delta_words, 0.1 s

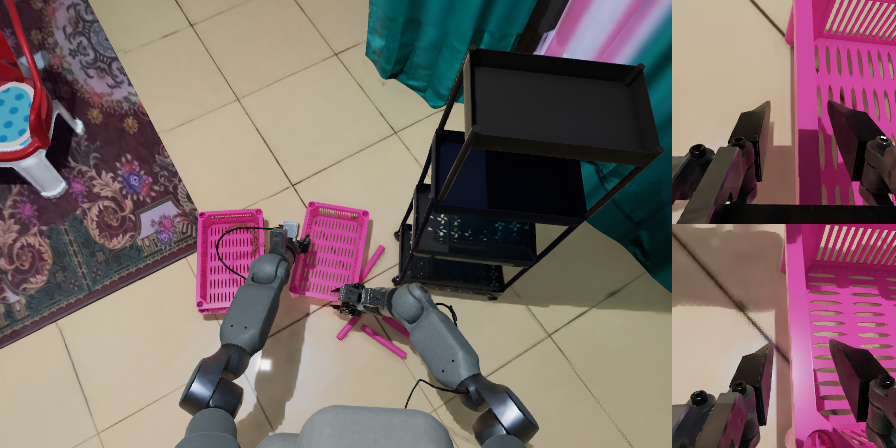R 20 1453 410, -65 72 24, 17 -18 97, 38. L -73 1453 610, 24 72 65, 97 -17 -17, 38. Camera 1516, 2 91 41, 100 -2 0

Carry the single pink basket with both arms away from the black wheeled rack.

R down 3 tipaway 0 close 1 L right 3 down 3 tipaway 0 close 1
